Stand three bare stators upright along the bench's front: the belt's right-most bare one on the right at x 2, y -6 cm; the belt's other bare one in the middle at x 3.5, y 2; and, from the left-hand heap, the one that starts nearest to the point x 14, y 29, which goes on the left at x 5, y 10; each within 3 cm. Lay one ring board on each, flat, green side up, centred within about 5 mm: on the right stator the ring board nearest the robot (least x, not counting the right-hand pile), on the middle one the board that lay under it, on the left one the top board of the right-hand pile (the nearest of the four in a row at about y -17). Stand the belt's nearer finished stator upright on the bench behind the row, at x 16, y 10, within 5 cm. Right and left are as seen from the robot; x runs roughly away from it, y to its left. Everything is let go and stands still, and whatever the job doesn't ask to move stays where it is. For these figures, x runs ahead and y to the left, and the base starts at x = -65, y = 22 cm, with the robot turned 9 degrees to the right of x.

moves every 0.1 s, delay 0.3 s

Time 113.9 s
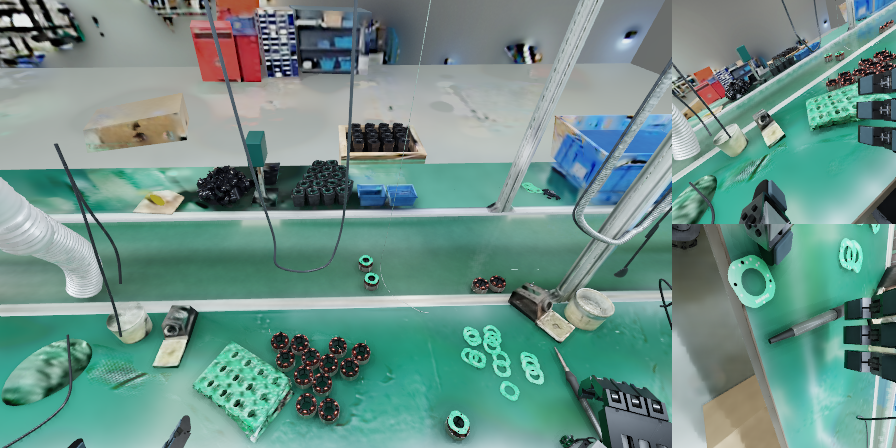C541 R634696306511598515417518447097e654621219 L398668293470535589595503531114e349607200 E500541

R493496509
R492495510
R492496510
R492496510
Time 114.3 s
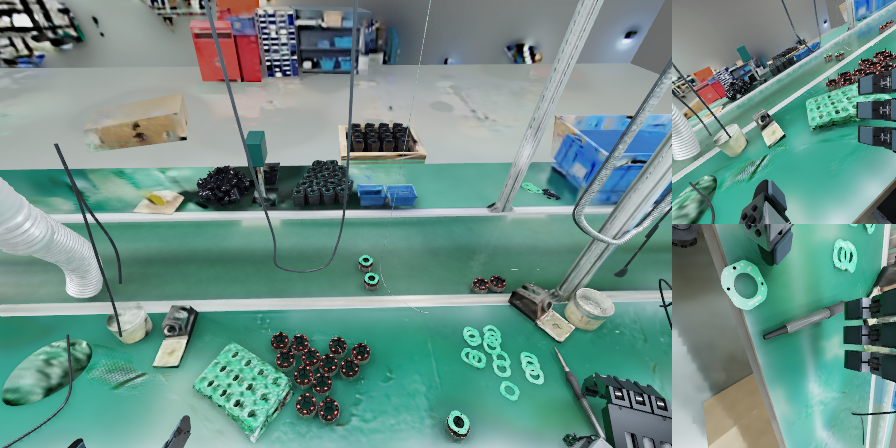C541 R634693307512598515417518447097e655620219 L398668293470535589595503531114e349607200 E500541

R492496511
R492496511
R492496510500501500500
R492497510
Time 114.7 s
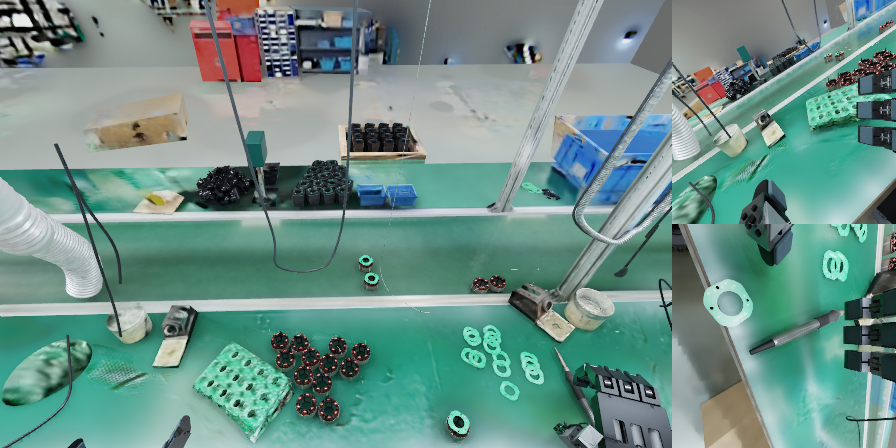C541 R631691311512598515417518448097e654622220 L398668293470535589595503531114e349607200 E500541

R491499511
R491500512
R491500512
R492500511500501500500
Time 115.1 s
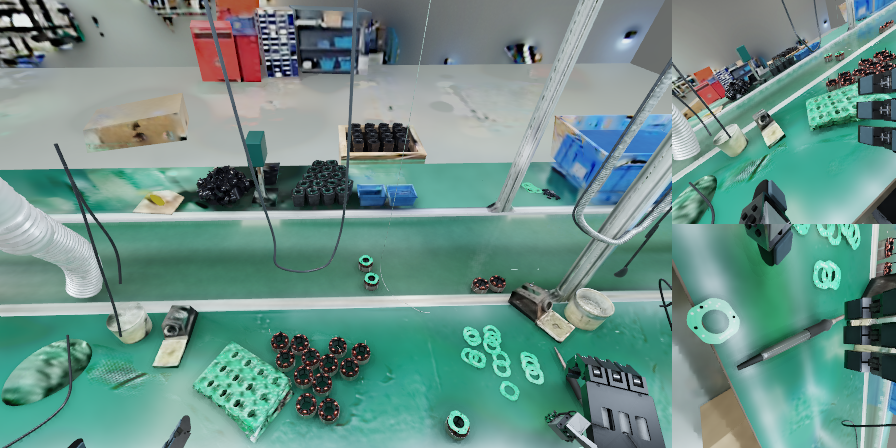C541 R628690315512598515416518448097e653624222 L398668293470535589595503531114e349607200 E500541

R492500510
R492500510
R492500511
R491500512
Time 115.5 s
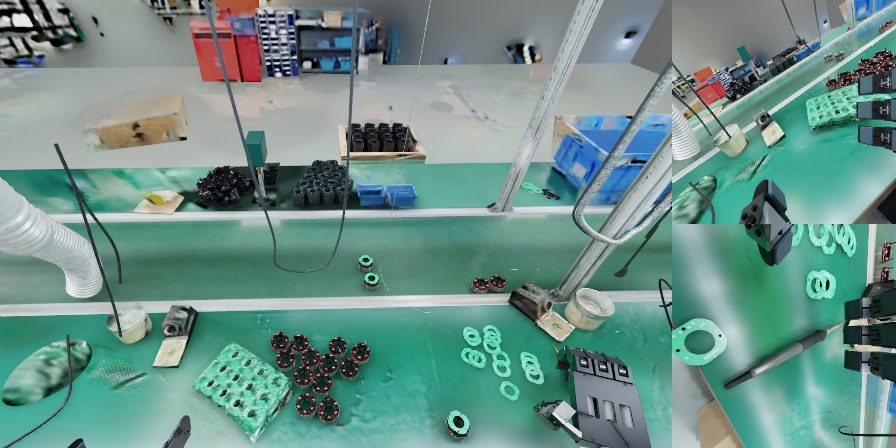C541 R624690320512598515416518449097e650627224 L398668293470535589595503531114e349607200 E500541

R491500511500501500500
R491500511
R492500511
R492500511
